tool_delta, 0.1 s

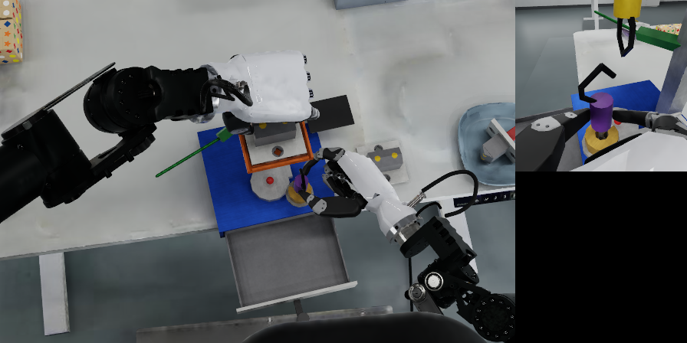R 64 1052 295, -97 26 4, 5 2 100, 19, tips -15 124 191, -16 171 200, -26 128 150, -48 134 144, -69 139 137. L 20 875 323, 7 98 -20, 97 -2 23, 51, tips 57 120 194, 59 192 202, 60 136 146, 80 139 136, 101 145 128. Camera 1181, 0 96 29, 100 0 0

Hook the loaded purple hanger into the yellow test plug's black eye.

R506500508500500499481t500500500i500500500 L499496508502499500483t500499500i500500500
